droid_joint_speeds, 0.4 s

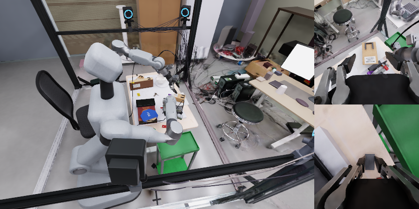R joints 9 87 -65 73 151 18 82, 490 89 -9, 18 -11 -98, -53 -85 0, 29. L joints -77 -21 113 -108 -100 41 4, 539 260 261, 50 -32 -80, -54 -84 0, 84. Camera 126 -650 1070, 17 68 -71, 97 -23 1

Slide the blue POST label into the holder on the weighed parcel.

[0.07, -0.20, 0.04, 0.49, -0.18, 0.41, -0.07, 1.00, -0.08, 0.09, 0.02, 0.16, 0.30, 0.02, 0.50, 0.25]
